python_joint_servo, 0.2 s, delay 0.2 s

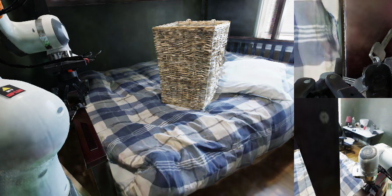R joints 18 0 37 -139 -7 123 -10, 250 321 241, -9 -28 -95, -93 37 -2, 62. Camera 8 -304 552, 65 61 -45, 65 -76 -9
arm.servo_j([0.308, 0.001, 0.644, -2.425, -0.114, 2.142, -0.175])
arm.gripper.move(0.062)

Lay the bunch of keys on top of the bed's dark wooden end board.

arm.servo_j([0.311, -0.066, 0.639, -2.403, -0.066, 2.070, -0.220])
